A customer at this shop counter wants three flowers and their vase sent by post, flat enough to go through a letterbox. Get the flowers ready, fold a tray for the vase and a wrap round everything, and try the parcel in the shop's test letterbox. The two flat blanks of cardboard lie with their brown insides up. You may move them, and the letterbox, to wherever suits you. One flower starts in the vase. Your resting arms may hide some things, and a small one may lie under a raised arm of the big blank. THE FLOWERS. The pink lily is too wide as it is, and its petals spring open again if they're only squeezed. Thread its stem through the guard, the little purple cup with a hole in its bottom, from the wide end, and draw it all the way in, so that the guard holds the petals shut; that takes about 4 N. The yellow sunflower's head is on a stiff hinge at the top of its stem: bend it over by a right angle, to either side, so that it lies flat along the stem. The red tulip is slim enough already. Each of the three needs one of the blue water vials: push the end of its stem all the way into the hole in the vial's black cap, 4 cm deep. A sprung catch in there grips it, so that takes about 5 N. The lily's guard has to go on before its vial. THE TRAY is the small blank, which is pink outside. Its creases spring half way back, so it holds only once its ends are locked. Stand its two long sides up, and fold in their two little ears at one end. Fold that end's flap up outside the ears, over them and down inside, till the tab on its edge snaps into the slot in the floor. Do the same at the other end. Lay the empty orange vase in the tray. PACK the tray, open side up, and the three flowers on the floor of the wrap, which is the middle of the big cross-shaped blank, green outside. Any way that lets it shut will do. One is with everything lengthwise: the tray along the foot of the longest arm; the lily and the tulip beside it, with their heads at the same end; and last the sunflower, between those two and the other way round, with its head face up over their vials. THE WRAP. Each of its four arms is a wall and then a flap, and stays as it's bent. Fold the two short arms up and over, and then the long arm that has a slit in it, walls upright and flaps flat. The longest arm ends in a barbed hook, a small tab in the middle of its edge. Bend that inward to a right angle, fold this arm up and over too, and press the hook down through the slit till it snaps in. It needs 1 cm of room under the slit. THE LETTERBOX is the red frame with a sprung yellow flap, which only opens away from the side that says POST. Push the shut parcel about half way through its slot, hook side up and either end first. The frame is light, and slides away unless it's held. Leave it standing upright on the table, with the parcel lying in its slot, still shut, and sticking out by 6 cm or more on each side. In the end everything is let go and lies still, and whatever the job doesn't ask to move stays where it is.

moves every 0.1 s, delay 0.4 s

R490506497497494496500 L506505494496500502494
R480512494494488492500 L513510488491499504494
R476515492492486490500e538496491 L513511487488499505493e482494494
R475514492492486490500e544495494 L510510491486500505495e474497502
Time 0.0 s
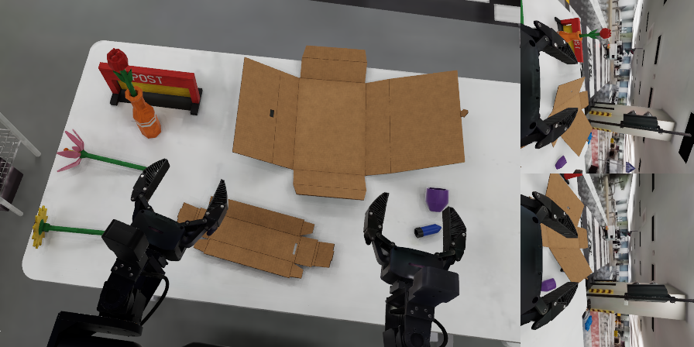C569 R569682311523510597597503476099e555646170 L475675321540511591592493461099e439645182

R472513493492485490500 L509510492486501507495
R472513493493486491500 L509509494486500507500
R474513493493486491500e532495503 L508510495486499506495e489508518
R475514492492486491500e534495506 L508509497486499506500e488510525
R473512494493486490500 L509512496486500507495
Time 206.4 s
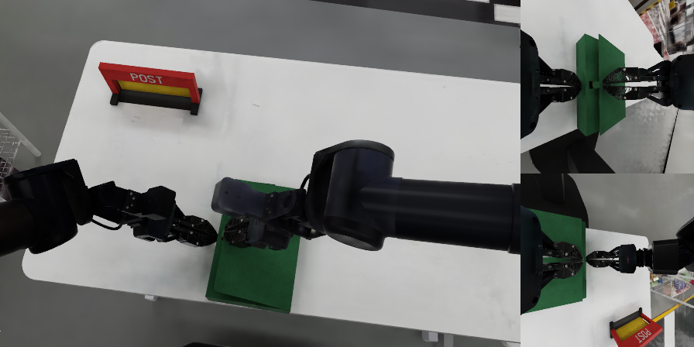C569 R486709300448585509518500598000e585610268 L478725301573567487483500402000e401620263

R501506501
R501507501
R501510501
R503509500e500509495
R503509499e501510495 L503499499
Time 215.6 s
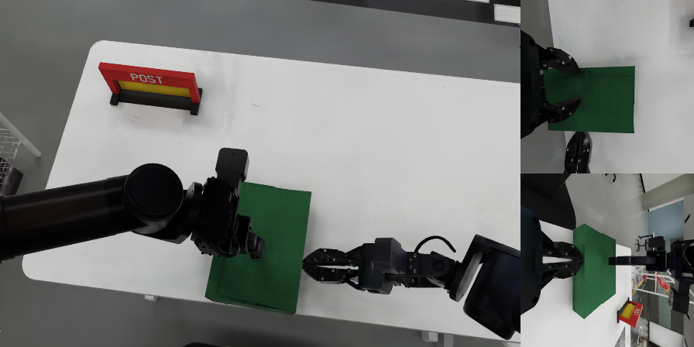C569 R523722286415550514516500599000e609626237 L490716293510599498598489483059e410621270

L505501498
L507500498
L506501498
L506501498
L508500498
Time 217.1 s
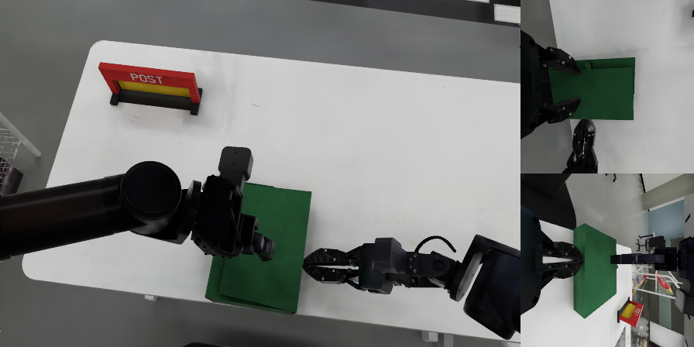C569 R523722286415550514517500599000e609626237 L495711291520598496597480484058e408620269

L508471500497499482482e484495486
L512472498497499482487e488498488
L507485498498500490492
L500497500
hold
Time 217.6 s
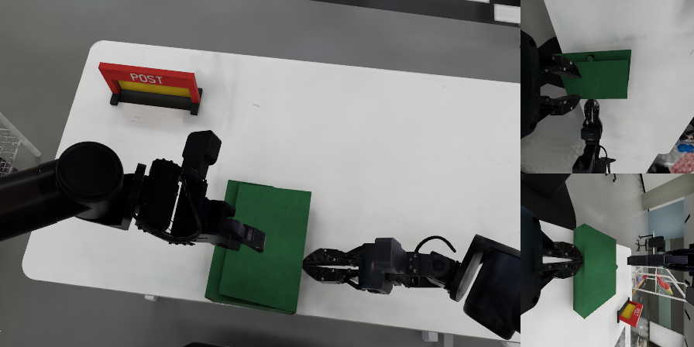C569 R523722286415550514517500599000e609626237 L497696291550586491585449485038e396613264

hold
hold
hold
L489509503499500496500
L478518504499500493500
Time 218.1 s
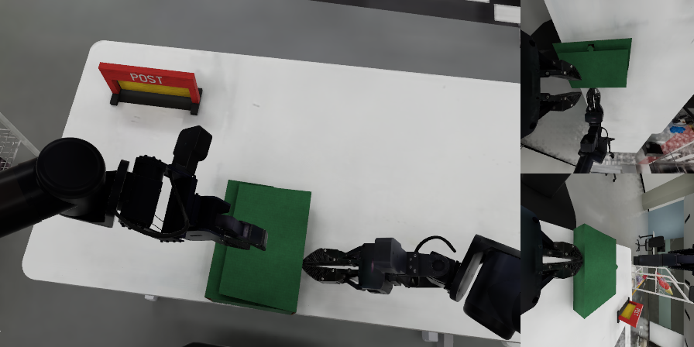C569 R523722286415550514517500599000e609626237 L500691291560579489578439487028e393613261

L469525505498498495500
L473525503498499494500
L473527503498499493500
L476524502498499495500
L482527501498499496500
L489530501498500495500
L495526498498500497500
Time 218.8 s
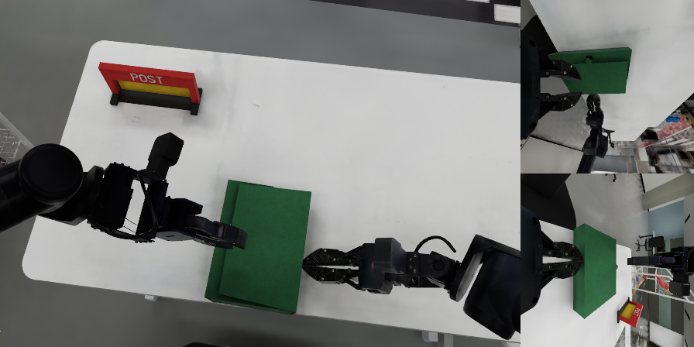C569 R523722286415550514517500599000e609626237 L490699293571570488569428487028e392613258

L500518498
L507508498
L509503497
L510501497
L511501497
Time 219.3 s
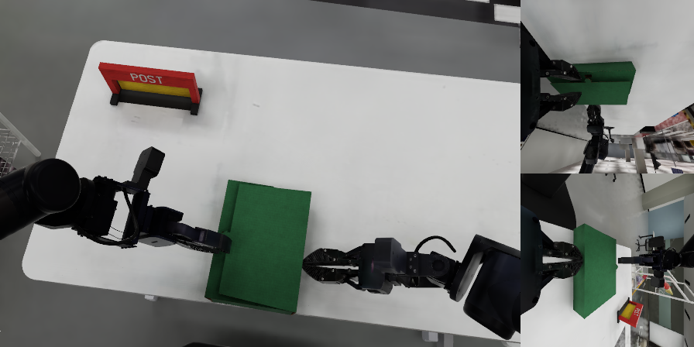C569 R523722286415550514517500599000e609626237 L484712293576564487563423489028e394617258

L509494497
L507487497
L507478499
L509473499
L514466499e493495495
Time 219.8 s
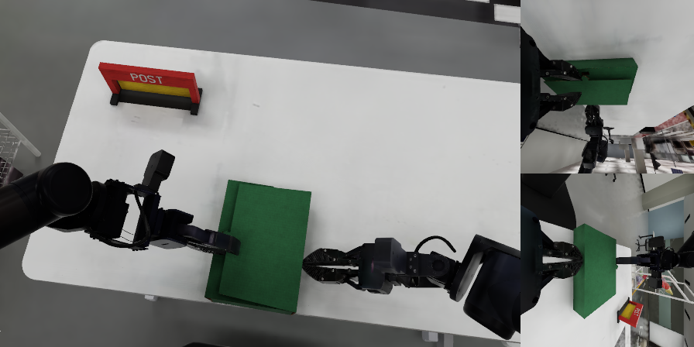C569 R523722286415550514517500599000e609626237 L488713293576564487563423489028e396619259

L517463498e493496495
L520464497501500504495
L522467496502500509495
L517477497502501505500
L507491499
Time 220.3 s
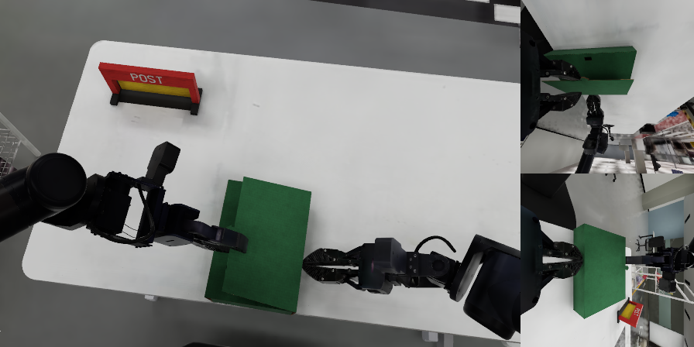C569 R523722286415550514517500599000e609626237 L493701292575565487564424490028e393616257

hold
hold
L498502505
L496505509
L493502513
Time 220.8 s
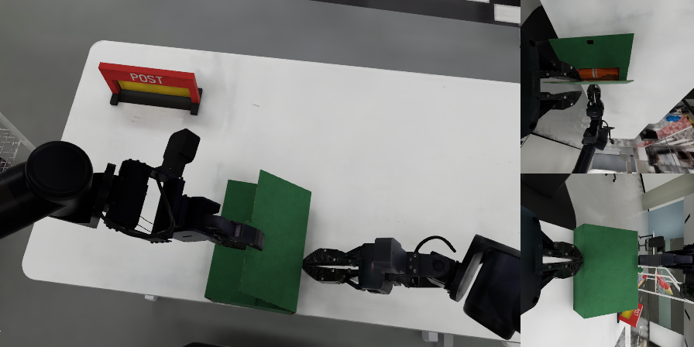C569 R523722286415550514517500599000e609626237 L499691290570571488570429488024e392614258

L492496514
L493493516
L493492516
L496495510501499500487
L499498504501499500487
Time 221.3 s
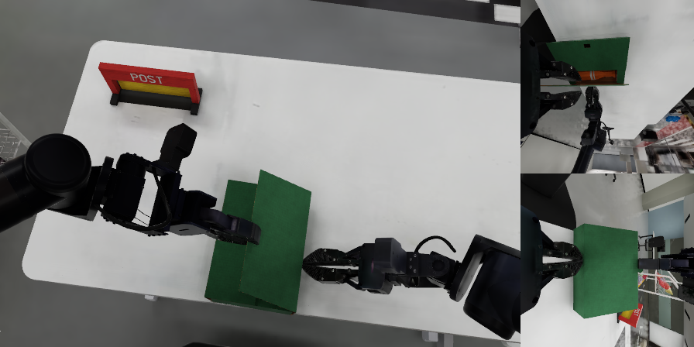C569 R523722286415550514517500599000e609626237 L497692294570571487570429488024e393614259

L500500500500500500490
hold
hold
hold
hold
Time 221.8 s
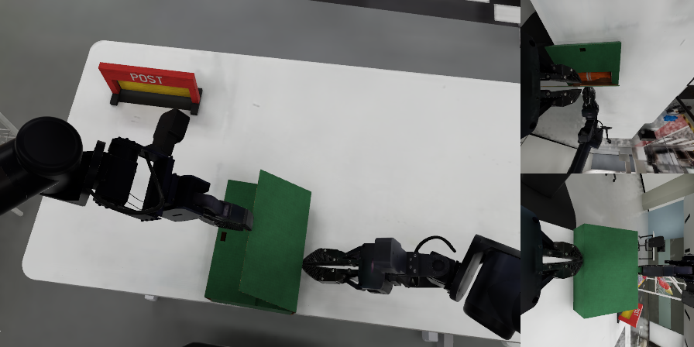C569 R523722286415550514517500599000e609626237 L495689299570571489570429488013e393613261

L500500499500500500488
L500500499500500500488
L500500500500500500494
hold
hold
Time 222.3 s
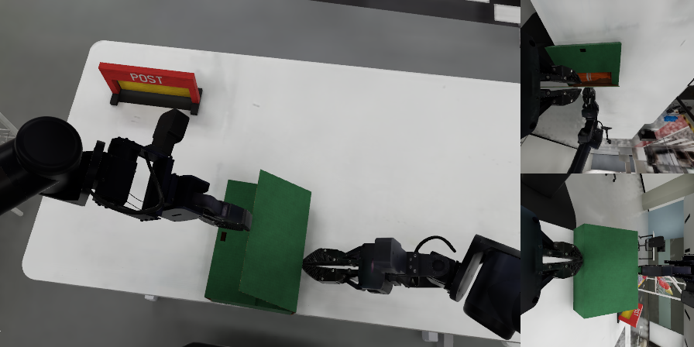C569 R523722286415550514517500599000e609626237 L495690299570571488570429488008e393613261

hold
L504497499498500492498
L509493498497500485498
L509493498497499484498
L511492498497499483498
L511493498497500483498
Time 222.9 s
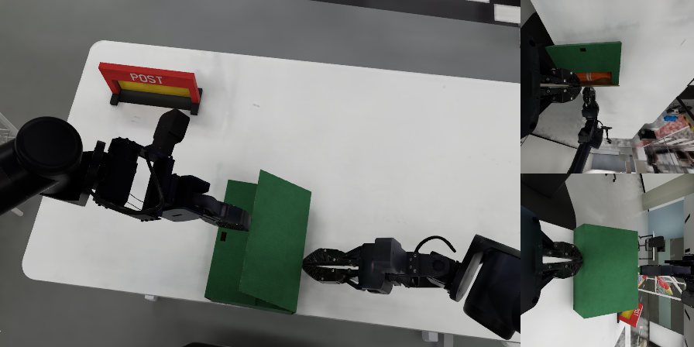C569 R523722286415550514517500599000e609626237 L496689298572569488568427489002e394613261

L512494499496500483498
L513494499496500483498
L513494499497500483498
L513494499497499483498
L514495498496499483498
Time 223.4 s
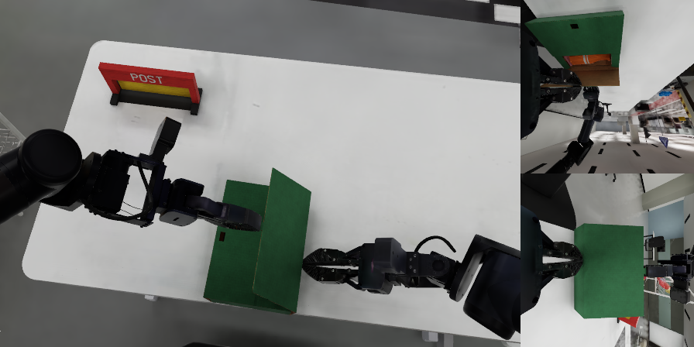C569 R523722286415550514517500599000e609626237 L501685297589543485543410493002e395617259

L515497498496500483498
L515497498497500483498
L515497498497499483498e528522500
L516498498496499482498e532522500
L516498499496499483514
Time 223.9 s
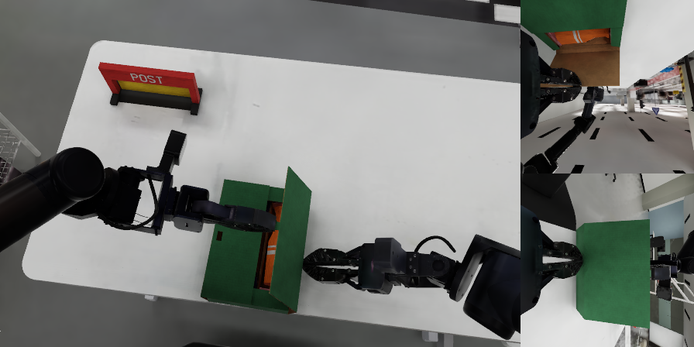C569 R523722286415550514516500599000e609626237 L508682296598509483509400499002e405626260

L515500500497500485500
L508501500499500492517
L503503501500500499511
L499501502500499500506
hold
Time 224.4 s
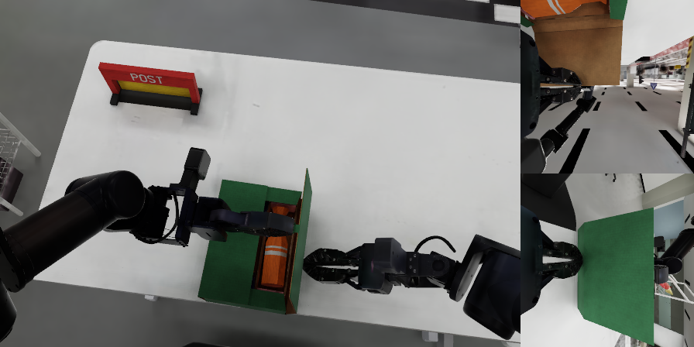C569 R523722286415550514517500599000e609626237 L516680295596477484477403504011e417634261

hold
hold
hold
L494501501
L489502502
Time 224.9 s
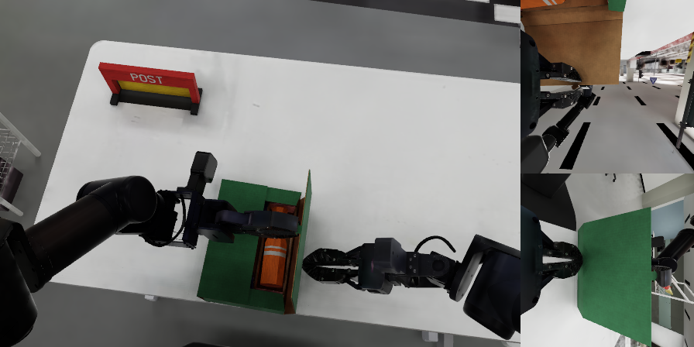C569 R523722286415550514517500599000e609626237 L517681295596476485476403504020e422636262

L487504503
L490503502
L492503501
L492503501
L492503502
L492503502
L494502501
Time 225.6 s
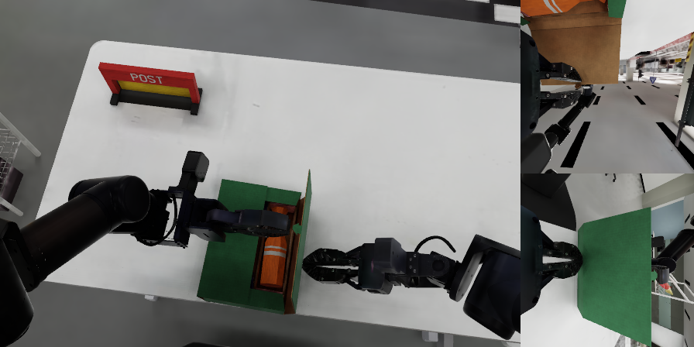C569 R523722286415550514517500599000e609626237 L512682296596475485475403504020e421635262

L497501501
hold
hold
hold
hold
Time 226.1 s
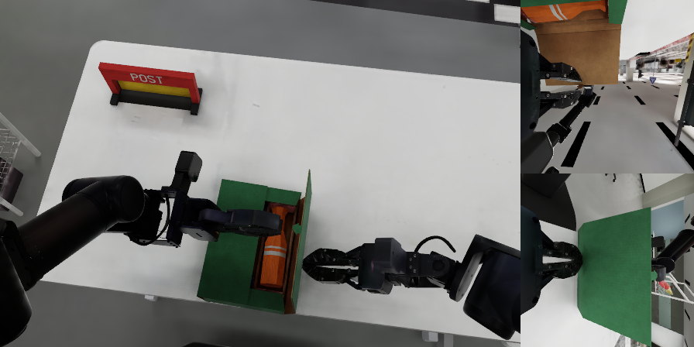C569 R523722286415550514517500599000e609626237 L509683296596475485476403504020e421635262

L507499497500501499500
L514497494499501498500
L518495493499502497500
L517495493499501497500
L511497496
L504501498500500499489
L501503500500500499489
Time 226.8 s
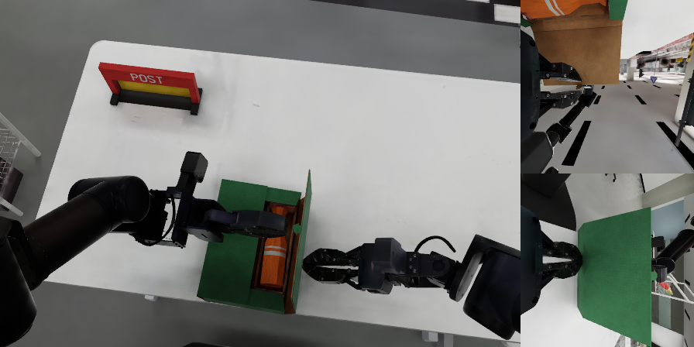C569 R523722286415550514517500599000e609626237 L513682295595473484473404505020e422636263

L501503500500500500481
L501502500501500501486
L501501500501500500494
hold
hold
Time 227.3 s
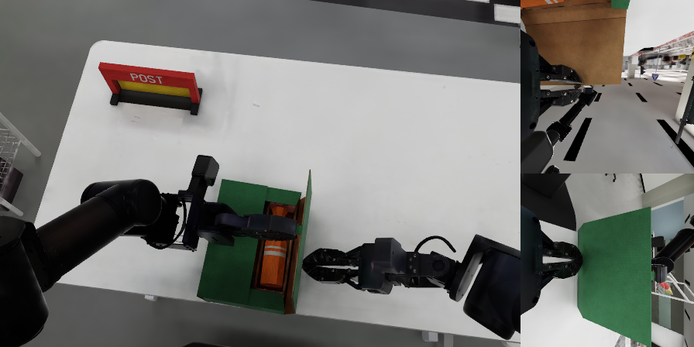C569 R523722286415550514517500599000e609626237 L516681294594471483472404506009e425637263

hold
L500500500500500500517
L500500500500500500517
L500500500500500500514
L500500500500500500505
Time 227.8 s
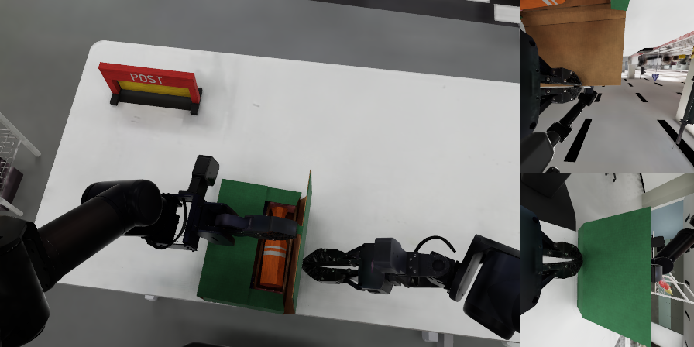C569 R523722286415550514516500599000e609626237 L516682294594471483472404505003e425637263

hold
hold
hold
hold
L495501501
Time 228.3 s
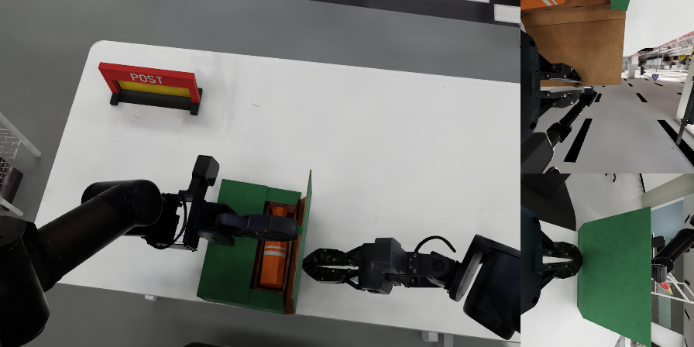C569 R523722286415550514516500599000e609626237 L516682294594471483472404505018e425637263

L491502502
L490504502
L491504502
L492503502
L493502502
L492503502
L493503501
L497502501
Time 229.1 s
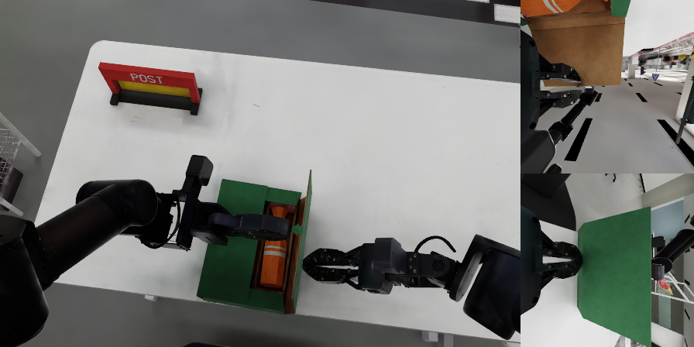C569 R523722286415550514516500599000e609626237 L513683294594471483472404505018e425636263

hold
hold
hold
hold
L486506502501500505500
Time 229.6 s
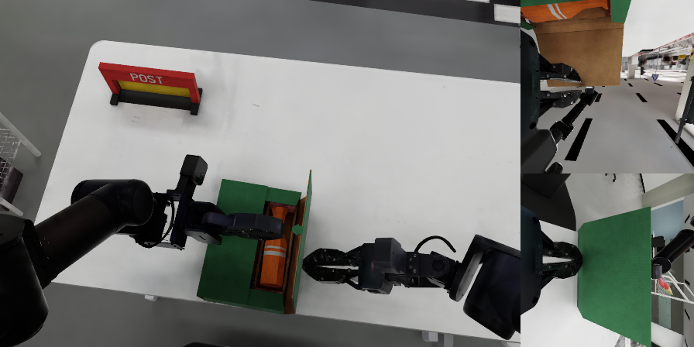C569 R523722286415550514516500599000e609626237 L510684295594471483472404505018e424636263

L473513504501500509500
L466515506502500510500
L469515504502500510493
L468515504502500511493
L468515504502500511495
L469515505502500510495
L469517504502500511500
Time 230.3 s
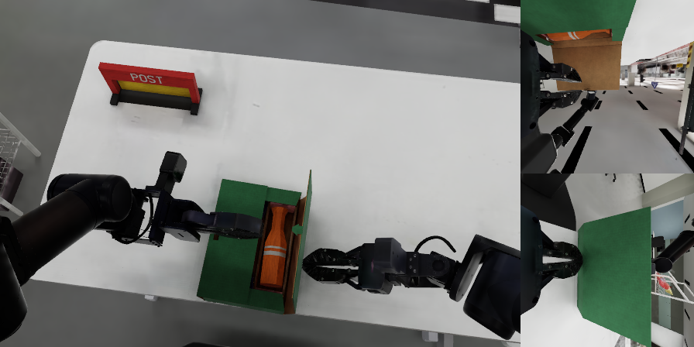C569 R523722286415550514516500599000e609626237 L498690297597485483485401503017e418633263

L471517504501500510500
R503501505499501496500 L474520504502500512500
R506501511499501493500 L477526503503500515500
R505498511500500495500 L483519502502500511500
R500498506500500496500 L486520501502500510500
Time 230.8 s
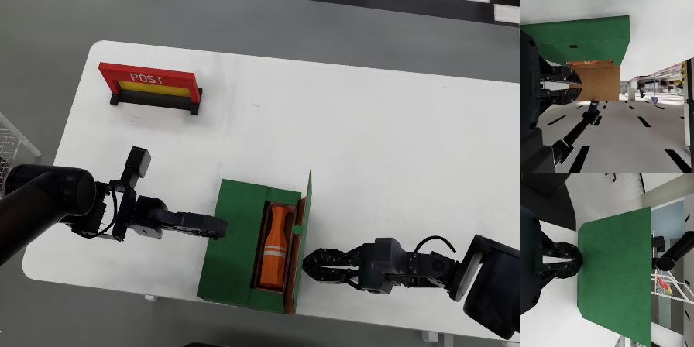C569 R523722286415550514516500599000e609625237 L484697298598503482503400499009e411629263

R496499502499500496500 L484528501502500514500
R495498501 L486522501502500511500
R495498502500500497500 L497519499502500510491e497503494
R493498503499500495500 L505524498502500513491e497505492
R491496503499499495500 L512512498501499506500
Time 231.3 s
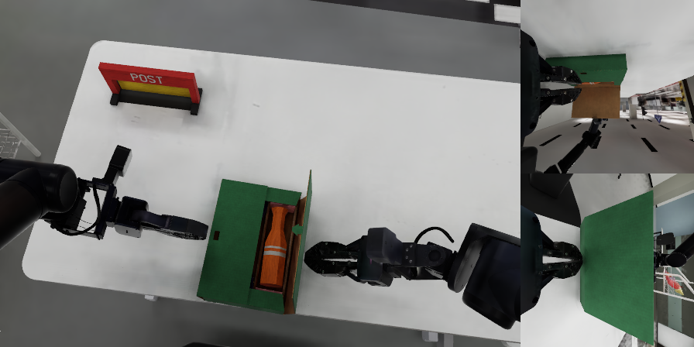C569 R524722290419557514518500598000e611622239 L474710299595526483525403495009e408627263

R491496503500500496500 L515501498
R491496501500500497500 L512499497
R491496500499499497500 L510499497
R490481503499499497500 L507499497
R487467506500499497500 L505500497
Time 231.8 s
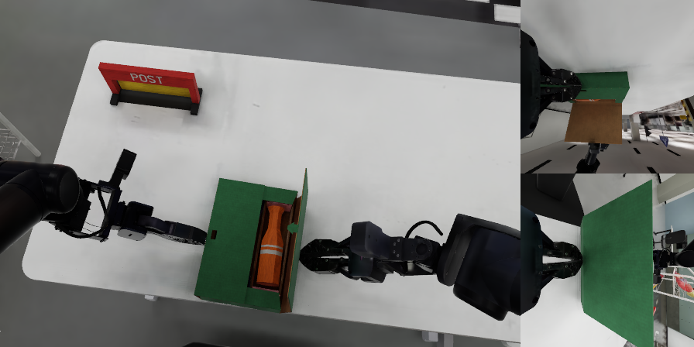C569 R522722291425564514518500598000e612619241 L474719299589543484542410493000e407628261

R486460508501499499500 L504500498
R483463508501499499500 L503500498
R482467508500500498500 L503500498
R480469508e500493506 L502500498
R475474508501499498500e494498509 L501500498
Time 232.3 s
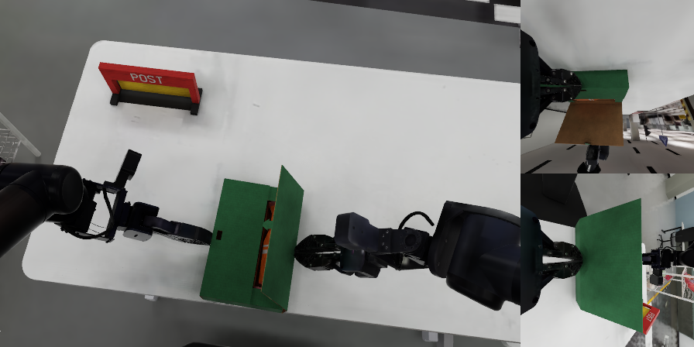C569 R518715291429570512518501598000e613614244 L476719299589543484542410493000e407628260

R469477506500500498500
R470480504500499499500
R470487506500499497500
R468494508500500494500
R472494506500499496500
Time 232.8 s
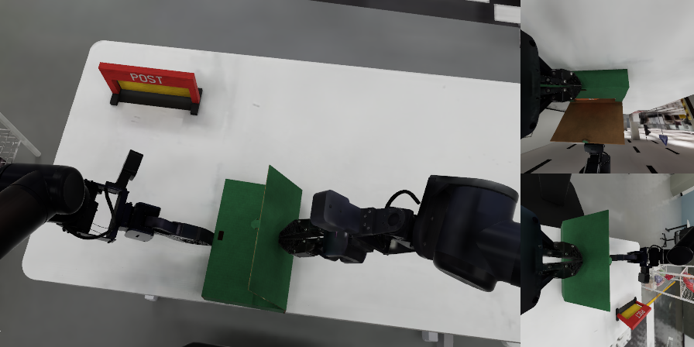C569 R509702295433573512519501598000e613609248 L477719299589542484541409493000e407628260

R474502507500499496500
R474511509500500494500
R475508506500500495500
R485512504499500495500
R490517504499501495500
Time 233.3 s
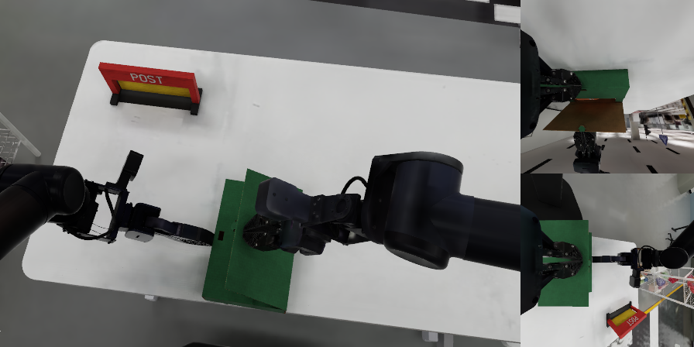C569 R495698297438578510517501598000e602609258 L477719299589542484541409493000e407629260

R492516502499501496500e481511504
R494514500499500496500
R496509500
R497508500499500498500
R499509501
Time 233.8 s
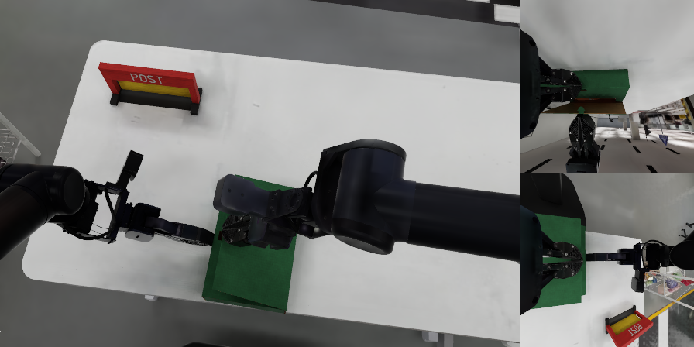C569 R485704299445583510518500598000e589612265 L477719299589542484541409493000e407629260

R499510500499500498500
R500510500
R499509500500500498500
R500509500
R500506499
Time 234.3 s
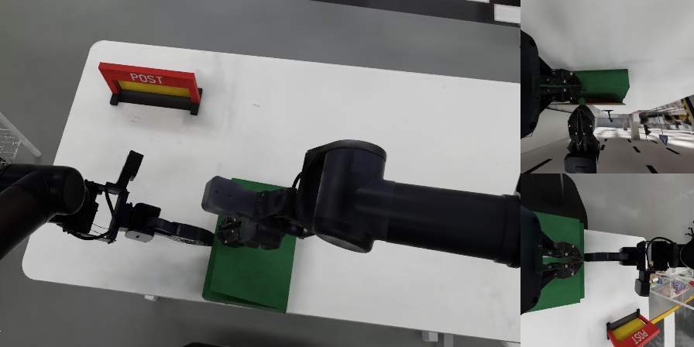C569 R483708300448585509518500598000e584615266 L477719299589542484541409493000e407629260

R501504499
R501503499
R501502499
R502502499
R502502499
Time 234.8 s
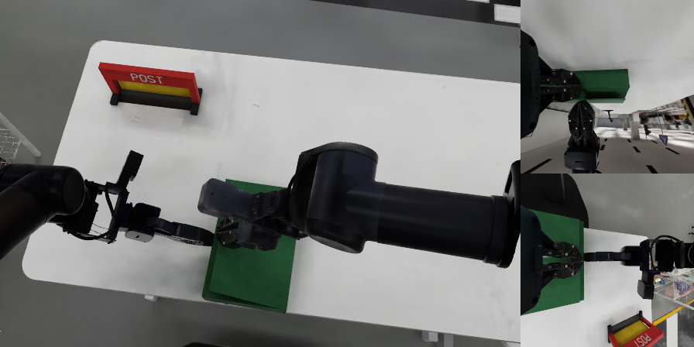C569 R482710300450586509518500598000e582616266 L477719299589542484541409493000e407629260

R501502499
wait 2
R500506500
R500509500
R500507500
R500506500
R499506500
R499505500
R499505500
R500508500
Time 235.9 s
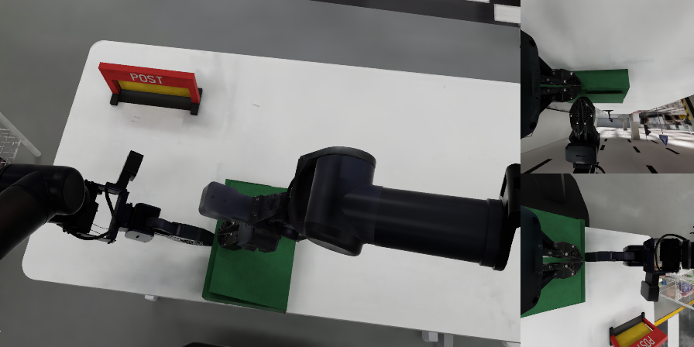C569 R483714300450586509518500598000e581617266 L477719298589542484541409493000e407629260

R500505500
R501504499
R502504498
R502504498
R502504498
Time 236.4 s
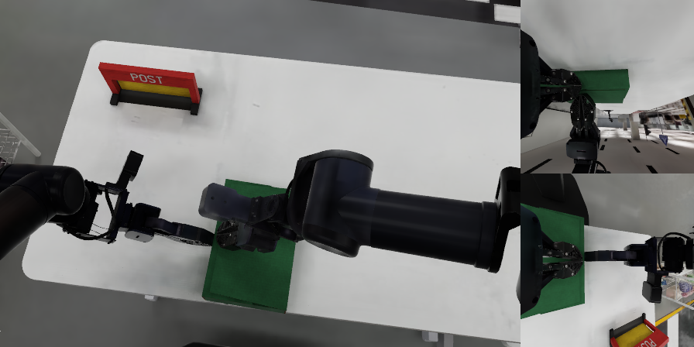C569 R482716300450586509518500598000e580618266 L477719298589542484541409493000e407628260

R502504498
R502504498
R502504498
R502504498
R502504498
R502504498
R502504498
R502504498
R502504498
R507486496499502498514 L491485502
R512469493498504498506 L481470504
R506473493498510499507 L481475519499492503500
R500488492497516498500 L488486532497485505500
R498499481494517498509 L490492533496483505514
R498499482495518499508 L487494534496483506507
R498498483495518499512e496527480 L487493534496483506508
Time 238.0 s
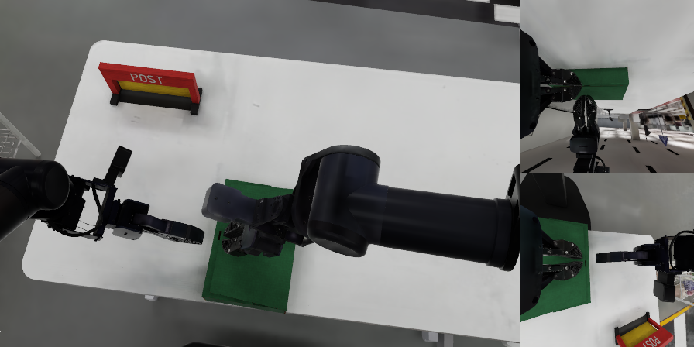C569 R486710298453588510523501597006e583617265 L472713300589543486543410495000e402625259

R499499483494518498508 L488493534497483505500
R498499484494519498512 L487493534497483505510
R498500484495519498509 L487494533496483506508
R500501484495519498512 L488493534496482506512e494503488
R499501483494518498508 L489493533496483505509e495504488
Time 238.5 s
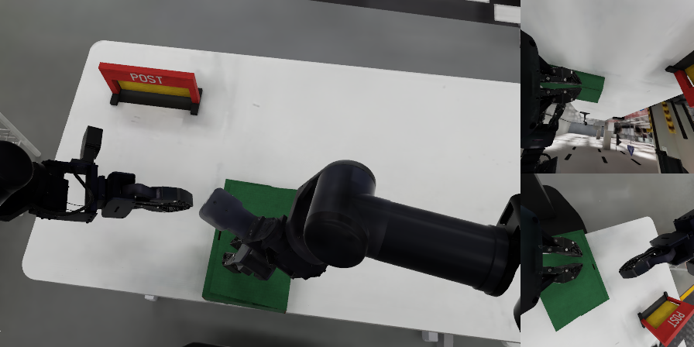C569 R488710290464592517553506584017e583626258 L466709317585552509551415516007e397622256

R498500483494518499512 L489492533496483505512
R499500483495519498509 L490491534497483506509
R500501483495519498512 L489492532497483506513
R498501482495518499508 L490492532497483505509
R500500483495518498512 L490492533496483505513
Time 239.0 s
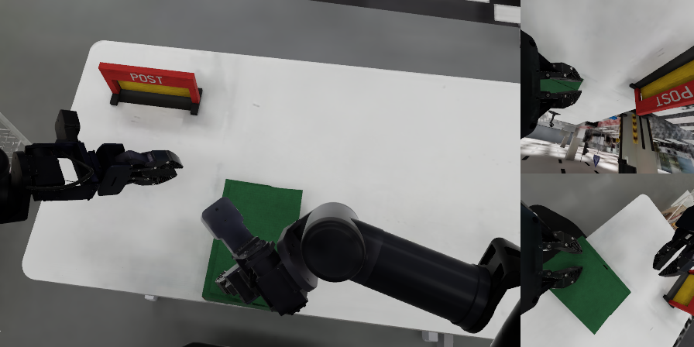C569 R489711281477595519581508558033e580638247 L459706337570564531551424542023e394623251

R499500482494519498509 L491491533496483505509
R499500483494519498512 L491490534497483505512
R499500482495519498508e496506489 L492489535497483505509
R499500483495519498512e500501499 L492489535497483505506
R502501482495517497509 L492489536497483505500e524511516
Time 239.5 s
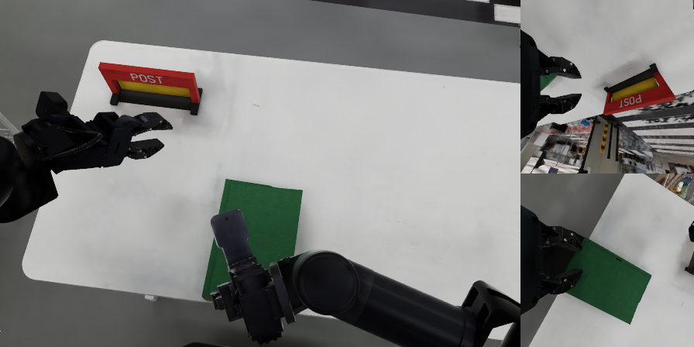C569 R491712273488598517595507530048e577644238 L452703352551574544543433561038e395624251

R503503485496517497512 L490489536497483505500e529510519
R504505488497516496508 L490489536497482505500
R503516493498509497505 L489490534497483505500
R500522499 L493491529498486504500
R502523501e498497507 L493494522498489503500
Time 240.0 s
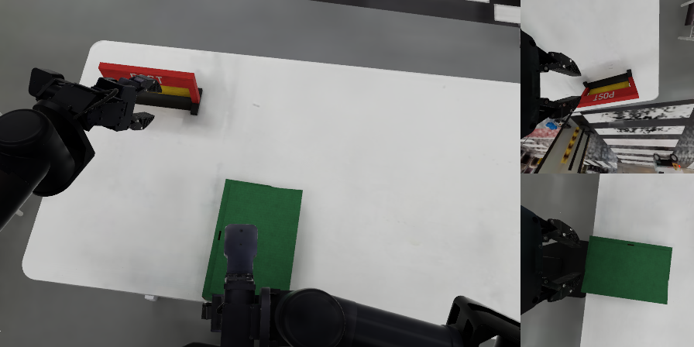C569 R491714263498600509600503491065e576645237 L446700370525582551527444578048e405628258

R500519500e498495509 L497496512499495502500
R501514503 L499498504
R501511503
R500509502
R500508501
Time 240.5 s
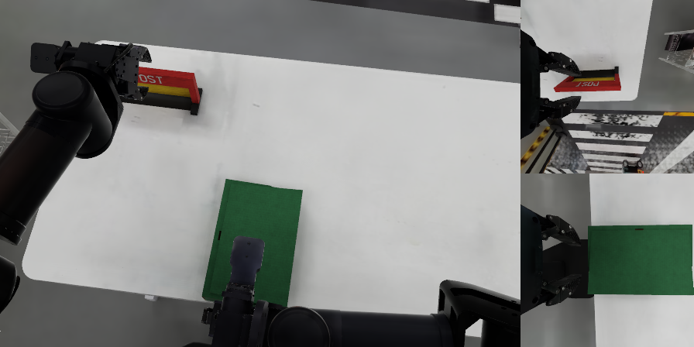C569 R491722260501600506599500483070e575642242 L441697382508586551513448585049e416628267

R499507501
R499507501e498496507
R499507501e498496508
R501505504
R500502503
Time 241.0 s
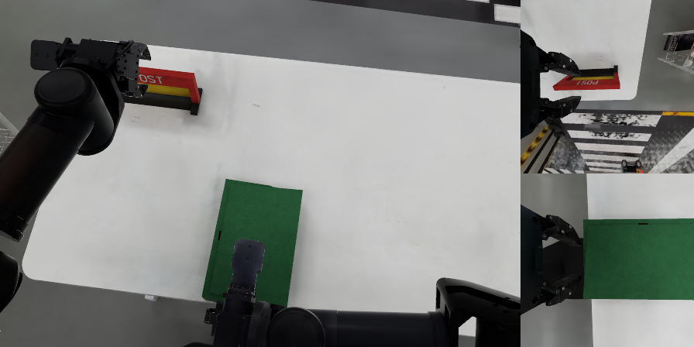C569 R492728261502600507599500483070e574642243 L441696383508586551513448585049e417628268

R499499502
R499498502
R499499503
R499499503
R499499502
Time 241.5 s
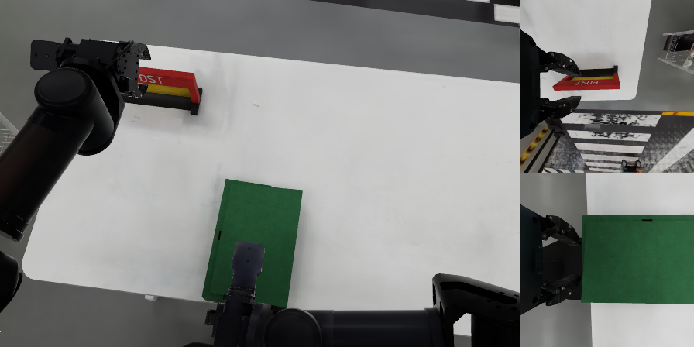C569 R492731261501600507599500483070e573641244 L441696383508586551513448585049e419627270

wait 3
L502513508499499500500
L504526515498498500500
L503521512
L499516511499499500495
L498518513500500500495
L499511505498500500486
L496501497497499501488
L497495494496499501483
L498496490494500501489
